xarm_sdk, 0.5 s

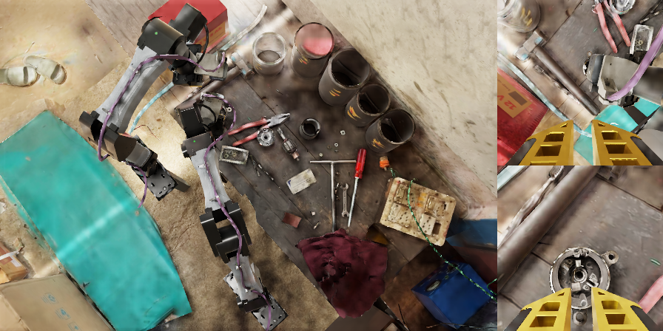R 262 237 54, 53 31 -79, 54 -84 3, 13. L 280 298 243, 17 -19 -97, -72 -69 1, 11. Camera 133 -74 1301, 8 10 -99, 76 -65 0
right.set_servo_cartesian([262.5, 237.4, 54.1, 177.6, -37.6, 33.9])
right.set_gripper_position(118)
left.set_servo_cartesian([280.1, 297.8, 243.1, 179.5, -14.6, -45.9])
left.set_gripper_position(101)

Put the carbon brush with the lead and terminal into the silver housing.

right.set_servo_cartesian([217.7, 210.5, 115.1, 178.5, -39.0, 33.1])
right.set_gripper_position(105)
left.set_servo_cartesian([280.0, 297.5, 243.0, 179.4, -14.6, -45.8])
left.set_gripper_position(93)
